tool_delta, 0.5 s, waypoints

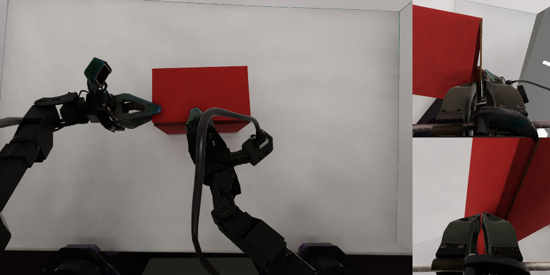R -10 589 81, -23 54 81, 19 84 -51, 0. L -94 604 93, 100 1 2, 0 -99 17, 8. Camera 854, 1 100 7, 100 -1 0

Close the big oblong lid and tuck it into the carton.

R500504500499500500500 L497500459500499501501
